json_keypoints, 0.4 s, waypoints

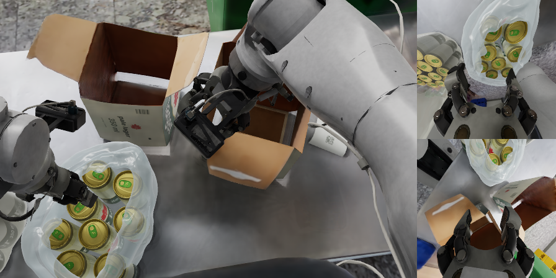R 445 -14 278, -13 50 -86, 76 61 24, 66. L 364 223 240, 0 0 -100, -36 -93 0, 85. Camera 180 7 912, 35 -4 -94, -12 -99 0
{"right": {"points": [461.0, -73.9, 380.6, 412.2, -40.3, 267.6, 477.5, 12.5, 288.2]}, "left": {"points": [364.8, 222.4, 360.0, 345.2, 173.4, 240.0, 383.7, 271.7, 240.0]}}

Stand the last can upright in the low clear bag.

{"right": {"points": [461.0, -73.9, 380.2, 412.6, -40.0, 267.4, 477.2, 12.2, 287.8]}, "left": {"points": [365.2, 222.6, 370.3, 345.3, 172.3, 250.6, 384.0, 271.5, 249.9]}}
